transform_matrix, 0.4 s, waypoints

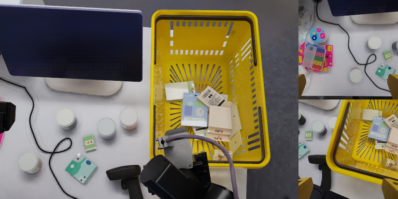R 208 -71 294, 54 20 -82, 34 -94 -1, 74. L 275 350 316, 46 1 -89, 0 -100 -1, 94. Camera 64 -38 1088, 33 4 -94, 12 -99 0
right matrix: 0.771 0.342 0.537 0.208 0.277 -0.940 0.201 -0.071 0.573 -0.006 -0.820 0.294; gripper: 0.074
left matrix: 0.886 0.000 0.463 0.275 -0.003 -1.000 0.006 0.350 0.463 -0.006 -0.886 0.316; gripper: 0.094

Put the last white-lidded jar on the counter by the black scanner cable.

right matrix: 0.770 0.347 0.536 0.207 0.281 -0.938 0.203 -0.074 0.573 -0.006 -0.819 0.294
left matrix: 0.886 -0.001 0.464 0.275 -0.004 -1.000 0.006 0.350 0.464 -0.007 -0.886 0.316
